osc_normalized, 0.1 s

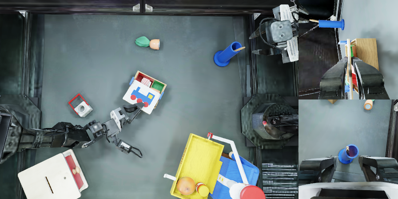R 232 -342 196, 2 51 -86, 97 21 15, 36. L 56 2 71, 45 -86 -24, -24 14 -96, 5. Camera -7 3 835, 11 -4 -99, -1 -100 4

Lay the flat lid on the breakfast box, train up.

[0.000, 0.000, 0.000, 0.000, 0.000, 0.000, -0.09, 0.000, 0.000, 0.000, 0.000, 0.000, 0.000, 1.00]
